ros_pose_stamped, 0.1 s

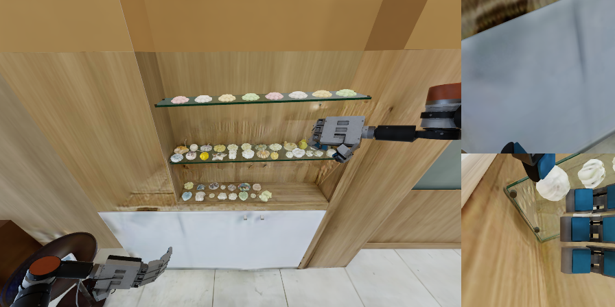R 689 -411 342, 44 -55 -71, -88 -43 -21, 17, tips -98 -66 136, -93 -103 130, -61 -108 118, -37 -125 116. L 462 429 -75, 89 27 -37, 28 -96 -4, 145, tips -105 36 147, -157 205 127, -127 222 126, -95 235 127. Base. Camera 122 1 691, 85 1 -53, 1 -100 -1
right_pose: {position: {x: 0.6892, y: -0.4109, z: 0.3417}, orientation: {x: 0.764, y: -0.521, z: 0.365, w: 0.110}}
right_gripper: {position: 0.0167}
right_thumb: {thumb_x: -0.0982, thumb_y: -0.0660, thumb_z: 0.1355}
right_index: {index_x: -0.0934, index_y: -0.1026, index_z: 0.1302}
right_middle: {middle_x: -0.0613, middle_y: -0.1077, middle_z: 0.1179}
right_ring: {ring_x: -0.0371, ring_y: -0.1250, ring_z: 0.1155}
left_pose: {position: {x: 0.4621, y: 0.4290, z: -0.0746}, orientation: {x: -0.821, y: -0.105, z: -0.554, w: 0.094}}
left_gripper: {position: 0.1446}
left_thumb: {thumb_x: -0.1046, thumb_y: 0.0356, thumb_z: 0.1470}
left_index: {index_x: -0.1572, index_y: 0.2050, index_z: 0.1267}
left_middle: {middle_x: -0.1269, middle_y: 0.2216, middle_z: 0.1261}
left_ring: {ring_x: -0.0948, ring_y: 0.2348, ring_z: 0.1267}
base: {forward: 0.0000, left: 0.0000, turn_left: 0.000}

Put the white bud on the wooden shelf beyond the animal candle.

right_pose: {position: {x: 0.6792, y: -0.4114, z: 0.3537}, orientation: {x: 0.764, y: -0.521, z: 0.366, w: 0.109}}
right_gripper: {position: 0.0161}
right_thumb: {thumb_x: -0.0981, thumb_y: -0.0662, thumb_z: 0.1354}
right_index: {index_x: -0.0933, index_y: -0.1024, index_z: 0.1301}
right_middle: {middle_x: -0.0614, middle_y: -0.1077, middle_z: 0.1179}
right_ring: {ring_x: -0.0371, ring_y: -0.1251, ring_z: 0.1156}
left_pose: {position: {x: 0.4620, y: 0.4290, z: -0.0746}, orientation: {x: -0.821, y: -0.105, z: -0.554, w: 0.094}}
left_gripper: {position: 0.1445}
left_index: {index_x: -0.1570, index_y: 0.2048, index_z: 0.1269}
left_middle: {middle_x: -0.1268, middle_y: 0.2215, middle_z: 0.1262}
left_ring: {ring_x: -0.0947, ring_y: 0.2347, ring_z: 0.1268}
